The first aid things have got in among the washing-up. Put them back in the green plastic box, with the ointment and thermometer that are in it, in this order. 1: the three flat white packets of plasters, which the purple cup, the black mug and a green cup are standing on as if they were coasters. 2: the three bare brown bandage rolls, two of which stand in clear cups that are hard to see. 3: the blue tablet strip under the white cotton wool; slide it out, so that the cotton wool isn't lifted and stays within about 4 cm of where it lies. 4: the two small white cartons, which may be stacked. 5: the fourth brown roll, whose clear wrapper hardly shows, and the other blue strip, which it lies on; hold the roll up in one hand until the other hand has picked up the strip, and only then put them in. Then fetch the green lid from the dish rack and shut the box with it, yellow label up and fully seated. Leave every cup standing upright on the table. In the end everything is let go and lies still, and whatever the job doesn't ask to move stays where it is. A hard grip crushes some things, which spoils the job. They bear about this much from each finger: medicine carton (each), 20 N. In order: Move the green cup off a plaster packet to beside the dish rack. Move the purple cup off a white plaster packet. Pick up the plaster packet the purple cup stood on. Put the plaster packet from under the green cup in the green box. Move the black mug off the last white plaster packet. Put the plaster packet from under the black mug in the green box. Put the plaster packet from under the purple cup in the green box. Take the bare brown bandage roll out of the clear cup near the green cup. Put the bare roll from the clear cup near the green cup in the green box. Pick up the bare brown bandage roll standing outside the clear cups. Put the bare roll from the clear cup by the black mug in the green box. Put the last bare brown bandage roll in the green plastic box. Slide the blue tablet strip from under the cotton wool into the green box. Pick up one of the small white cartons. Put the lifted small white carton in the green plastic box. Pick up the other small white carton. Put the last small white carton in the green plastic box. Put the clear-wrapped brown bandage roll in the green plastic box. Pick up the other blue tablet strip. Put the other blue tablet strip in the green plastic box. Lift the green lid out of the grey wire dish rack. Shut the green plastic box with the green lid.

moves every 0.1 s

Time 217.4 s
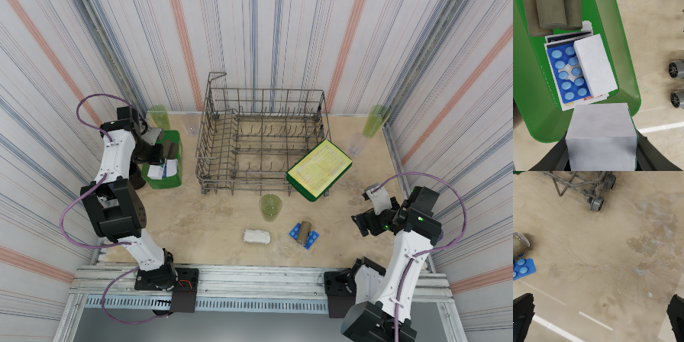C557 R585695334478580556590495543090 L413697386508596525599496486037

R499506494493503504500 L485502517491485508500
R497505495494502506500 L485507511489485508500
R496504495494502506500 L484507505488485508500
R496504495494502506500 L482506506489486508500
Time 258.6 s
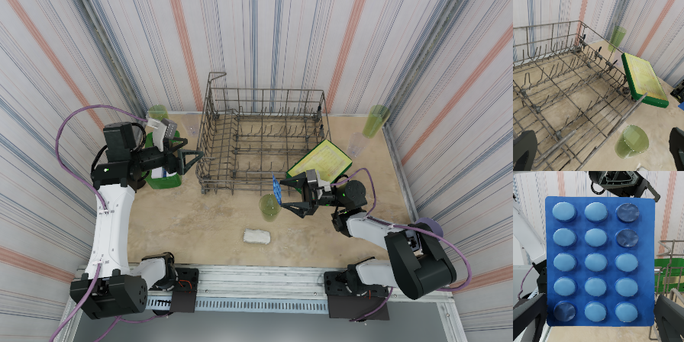C557 R517672339401488500500502600073 L459650364579533552560469427090

L541494481510515491500
L541495482510515491500
L540497483510514491500
L540497484511513491500
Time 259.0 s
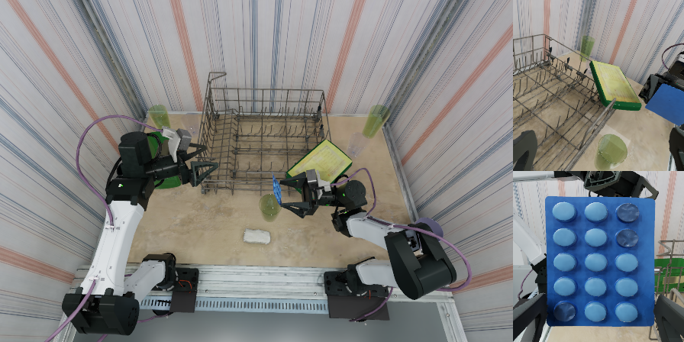C557 R517672339401488500500502600073 L470649357587523543548472417090

L541498485512513491500
L540499486512512491500
L539498489512510491500
L538498490513508491500
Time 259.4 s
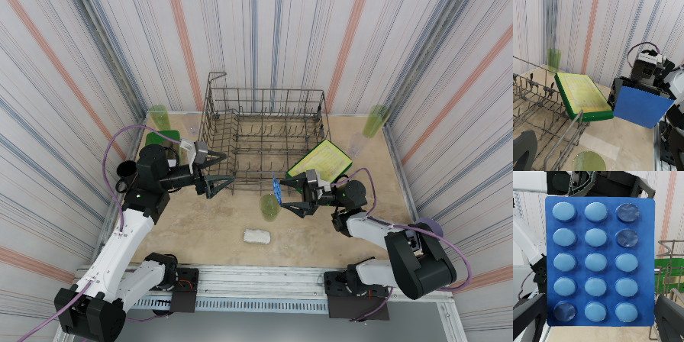C557 R517672339401488500500502600073 L483651349595511528530477407090

L537498490513507491500
L538499491514507491500
L536501494513506491500
L534504498511505492500
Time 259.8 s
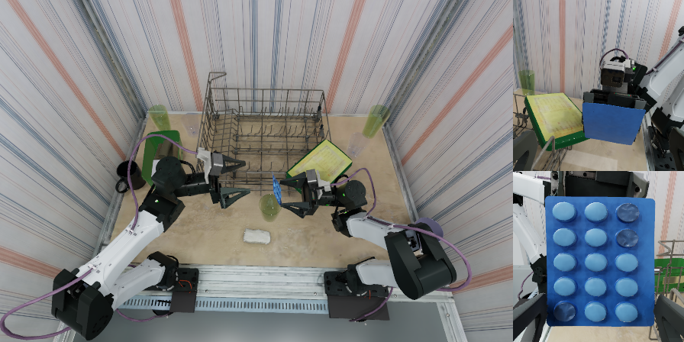C557 R517672339401488500500502600073 L496651341599499514513489402090

L524505503507502494500
L520504505506501494500
L518505506506500495500
L518510506504501496500
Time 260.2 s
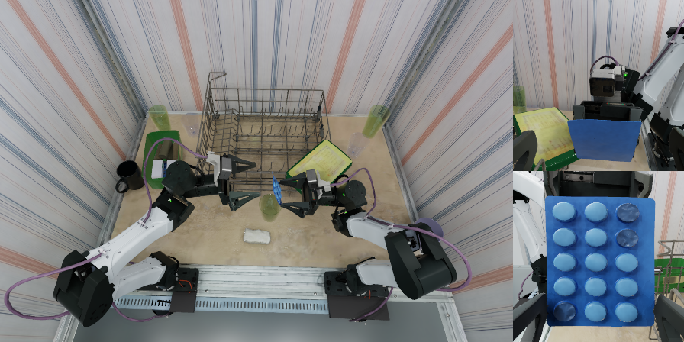C557 R517672339401488500500502600073 L502651339599493508508496400090

L516511506502500497500
L514510506502500498500
L513510505
L513511506501499498500
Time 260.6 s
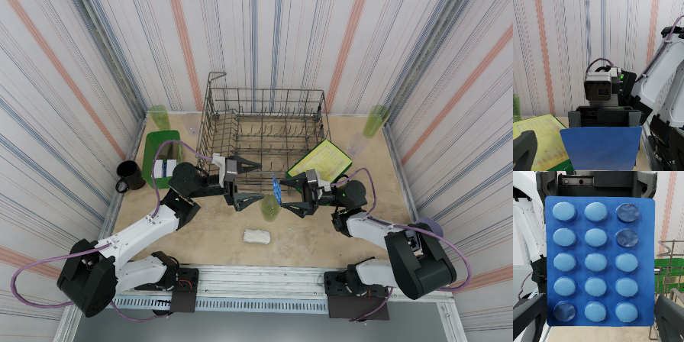C557 R517672339401488500500502600073 L505652339599490504504499400090

L513512506501499499500
L513514507500499499500
L510513506
L508512506
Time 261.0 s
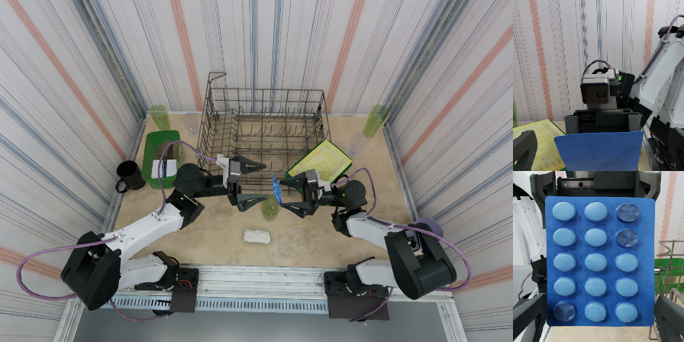C557 R517672339401488500500502600073 L508652339599488502502501400090

L506511507498497500500
L505512507498497501500
L505513507497497501500
L506514507497498502500
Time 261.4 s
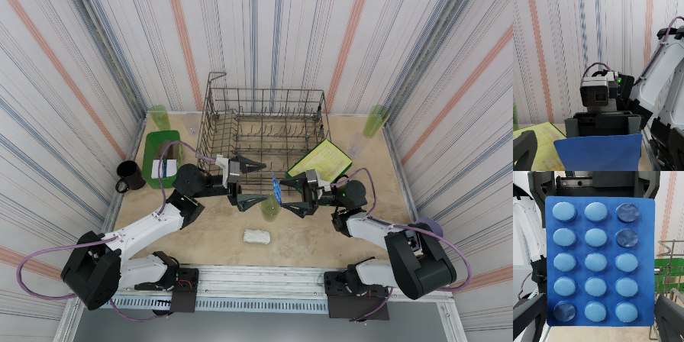C557 R517672339401488500500502600073 L508652338599487502502502400090

L506514508496497502500
L506514507496497502500
L506514507496497502500
L506514507496498502500
L506514507496498502500
L506514508496497502500
L506514508497497502500
L506514507497498502500
L505514507496498502500
L506514508496498502500
L506514507496497502500
L506514507497497502500
L505513507497498502500
L505513507496498502500
L505513507496498502500
L505513507496498502500
L505513507497498502500
L505513507497498502500
L505512506497498501500
L504510505497498501500
